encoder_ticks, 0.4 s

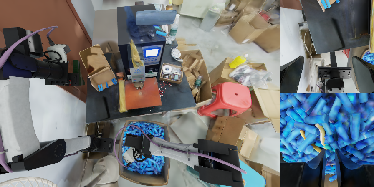R joints 84 103 54 -29 -14 -51, 21 14 -9, -21 22 -95, 69 73 2, 17. L joints 11 85 110 -87 4 9, 273 346 315, 47 2 -88, 2 -100 -1, 87. Camera 56 10 728, 39 5 -92, 6 -100 -3
3001,3222,2663,1719,1894,1463,17,2171,3016,3303,1055,2097,2148,87

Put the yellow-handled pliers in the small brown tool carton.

3011,3213,2644,1720,1863,1455,16,2171,3016,3303,1055,2097,2148,87
